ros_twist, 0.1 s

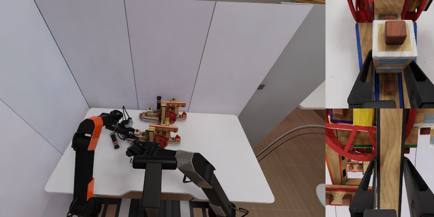R 306 37 131, 87 -3 -49, 4 100 0, 31. L 371 132 64, -4 -86 -50, -100 4 2, 31. Camera -100 -13 808, 70 -1 -72, 3 -100 4

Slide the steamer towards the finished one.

right_twist: {linear: {x: 0.002, y: 0.011, z: 0.000}, angular: {x: -0.03, y: 0.02, z: 0.01}}
right_gripper: {position: 0.043}
left_twist: {linear: {x: 0.020, y: 0.001, z: 0.020}, angular: {x: -0.02, y: -0.14, z: 0.01}}
left_gripper: {position: 0.000}
